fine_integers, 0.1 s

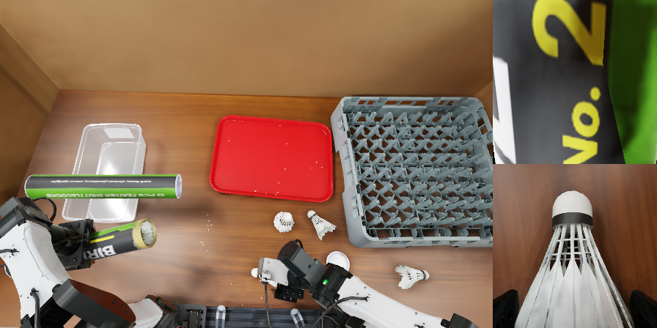R 114 -44 25, 5 42 -90, 99 -15 -1, 74. L 162 449 135, 0 -7 -100, 98 19 -1, 68. Camera 75 54 891, 41 0 -91, 3 -100 1
11428,-4398,2498,-21304,-18300,-4674,7356,16197,44855,13450,19713,23889,-822,6831

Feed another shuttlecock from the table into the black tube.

11424,-4413,2469,-21314,-18320,-4666,7006,16188,44831,13442,19705,23887,-825,2747
